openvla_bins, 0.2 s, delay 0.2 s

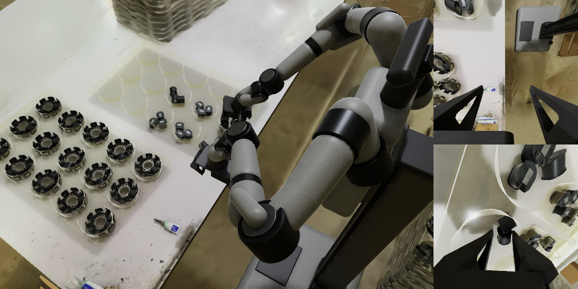R 38 -86 1389, -39 49 78, -92 -23 -32, 37. L 1 96 1096, -2 57 82, 87 42 -27, 89. Camera 1110, 0 -58 -82

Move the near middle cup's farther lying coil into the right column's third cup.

127 128 127 128 128 128 0 128 128 128 128 128 128 252
